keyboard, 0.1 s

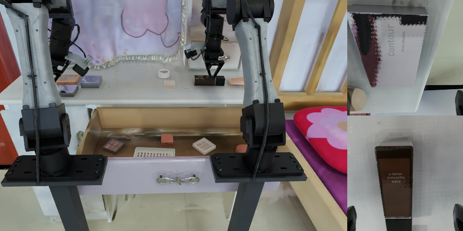R 147 360 864, 1 100 0, -2 0 100, 94. L -388 352 750, -33 94 -5, 9 -3 -100, 98. Camera 413, 1 55 84, 100 -3 0

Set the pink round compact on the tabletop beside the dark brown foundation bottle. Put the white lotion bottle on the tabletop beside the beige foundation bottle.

R> d6 r2 s8 L> d13 f2 s8 q2
